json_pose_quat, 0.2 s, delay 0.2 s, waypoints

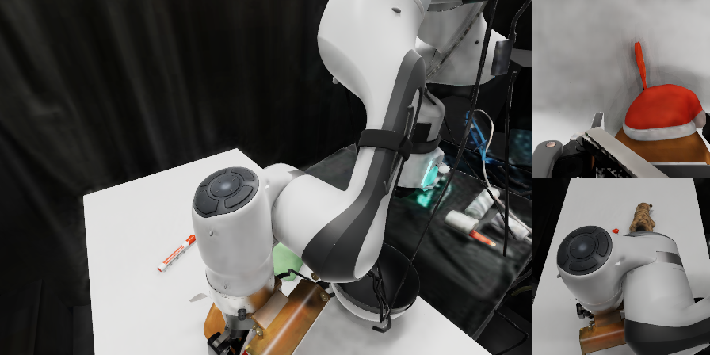R 622 158 39, -2 -1 -100, 95 31 -2, 84. Camera 704 366 538, -42 -71 -56, -85 53 -3
{"arm": {"position": [0.622, 0.158, 0.039], "rotation": [0.005, -0.589, -0.808, 0.010], "gripper": 0.084}}

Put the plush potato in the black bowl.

{"arm": {"position": [0.632, 0.162, 0.031], "rotation": [0.002, -0.597, -0.802, 0.001], "gripper": 0.083}}
